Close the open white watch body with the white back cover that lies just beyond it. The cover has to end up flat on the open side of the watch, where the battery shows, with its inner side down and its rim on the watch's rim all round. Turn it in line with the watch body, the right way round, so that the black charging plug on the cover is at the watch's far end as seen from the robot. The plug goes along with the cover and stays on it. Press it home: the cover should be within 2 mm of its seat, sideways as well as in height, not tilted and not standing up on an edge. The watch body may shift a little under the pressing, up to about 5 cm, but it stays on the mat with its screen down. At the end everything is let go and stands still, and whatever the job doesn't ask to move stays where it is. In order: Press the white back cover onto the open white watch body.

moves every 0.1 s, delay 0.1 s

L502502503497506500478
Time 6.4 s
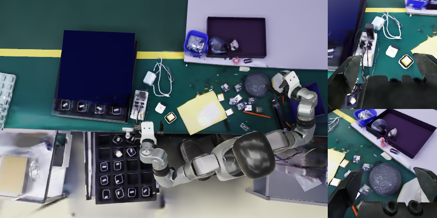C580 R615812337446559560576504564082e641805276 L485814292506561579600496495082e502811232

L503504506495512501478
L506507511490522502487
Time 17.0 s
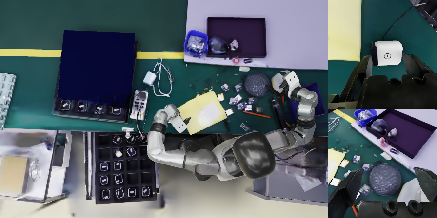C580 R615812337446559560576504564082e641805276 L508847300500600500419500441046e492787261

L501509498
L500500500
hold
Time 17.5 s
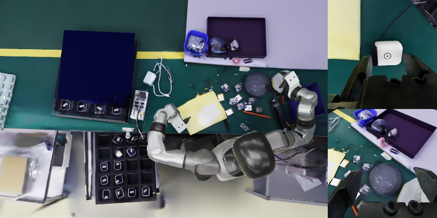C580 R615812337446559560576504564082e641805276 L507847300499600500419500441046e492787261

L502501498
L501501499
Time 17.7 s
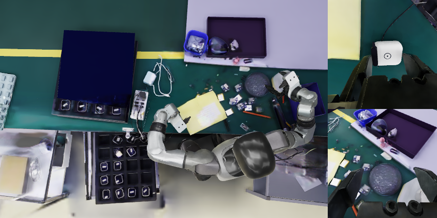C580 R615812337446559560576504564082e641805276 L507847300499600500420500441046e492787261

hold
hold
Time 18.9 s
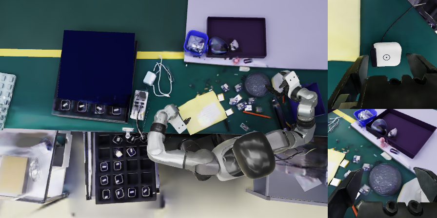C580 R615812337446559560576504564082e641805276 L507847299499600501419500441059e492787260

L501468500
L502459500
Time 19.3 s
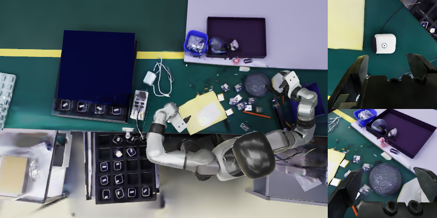C580 R615812337446559560576504564082e641805276 L506837300498600502420499440059e492783259

L503498499
L501498500
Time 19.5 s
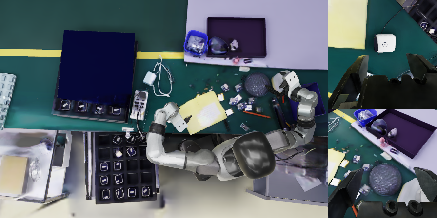C580 R615812337446559560576504564082e641805276 L507835300499600501420500440059e491782259

L501498500
hold
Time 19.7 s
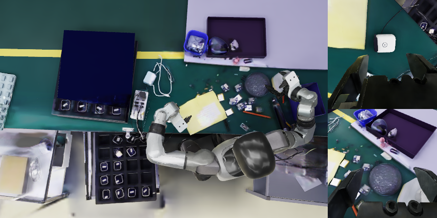C580 R615812337446559560576504564082e641805276 L507835300499600501420500440059e491782259

hold
hold
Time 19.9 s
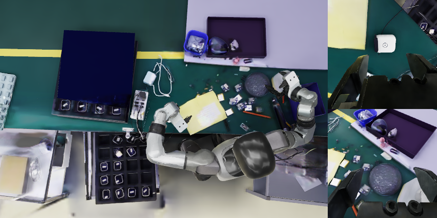C580 R615812337446559560576504564082e641805276 L507835300499600501420500440059e491782259

hold
hold
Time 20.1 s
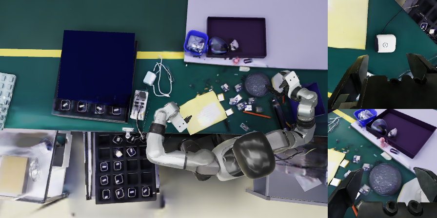C580 R615812337446559560576504564082e641805276 L507835300499600501420500440059e491782259

hold
hold
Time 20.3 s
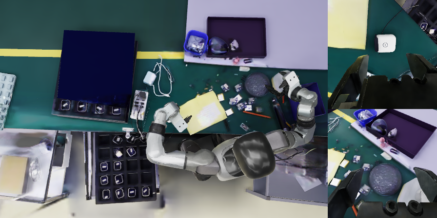C580 R615812337446559560576504564082e641805276 L507835300499600501420500440059e491782259

hold
hold
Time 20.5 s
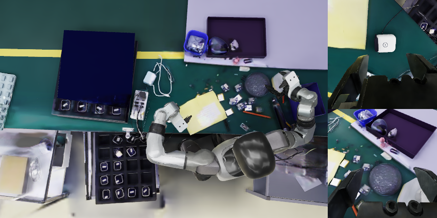C580 R615812337446559560576504564082e641805276 L507835300499600501420500440059e491782259

hold
hold
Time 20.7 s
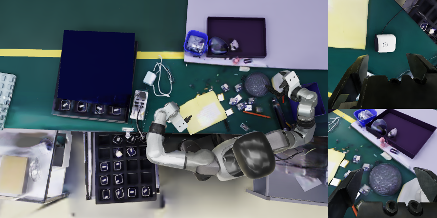C580 R615812337446559560576504564082e641805276 L507835300499600501420500440059e491782259

hold
hold
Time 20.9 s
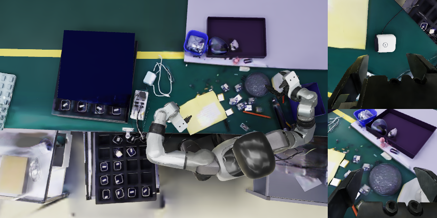C580 R615812337446559560576504564082e641805276 L507835300499600501420500440059e491782259

hold
hold
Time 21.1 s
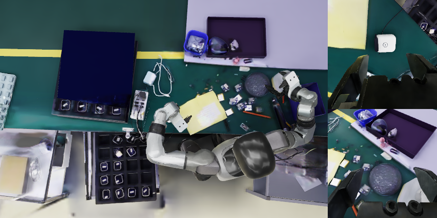C580 R615812337446559560576504564082e641805276 L507835300499600501420500440059e491782259

done
